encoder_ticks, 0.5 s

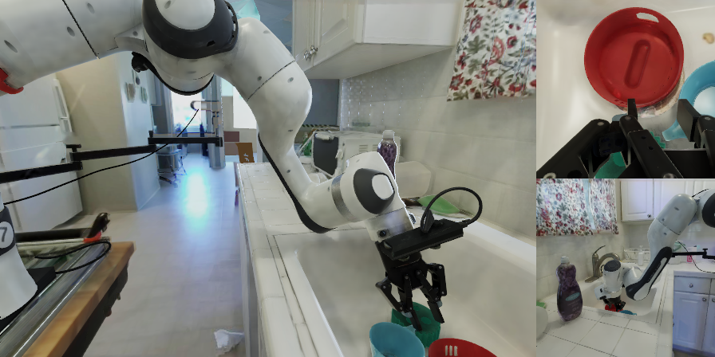R joints 15 67 -18 -79 -29 152 -50, 744 -47 101, 22 -46 -86, -96 3 -27, 42. Camera 364 -405 498, 18 95 -25, 98 -19 -1
2221,2810,1848,1154,1718,3775,1477,42

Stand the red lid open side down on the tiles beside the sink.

2223,2805,1839,1136,1666,3717,1378,42
